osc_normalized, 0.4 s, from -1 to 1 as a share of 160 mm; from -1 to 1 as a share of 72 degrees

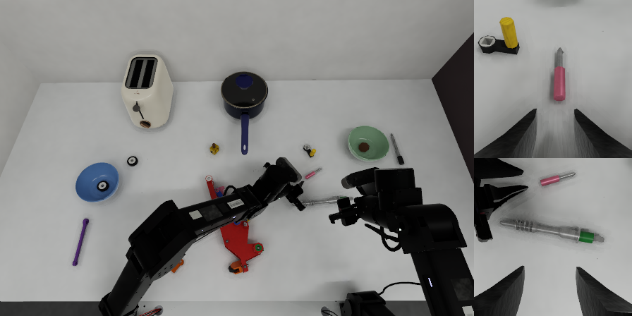R 246 -272 161, 41 11 -91, 25 -97 -1, 42. L 362 -183 31, 47 -71 -53, -83 -55 1, 26. Camera 56 -1 805, 44 1 -90, 0 -100 -1

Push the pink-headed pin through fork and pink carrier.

[-0.004, -0.010, -0.005, -0.007, 0.002, 0.000, 0.03, 0.009, -0.010, -0.022, -0.002, -0.001, 0.001, 0.39]
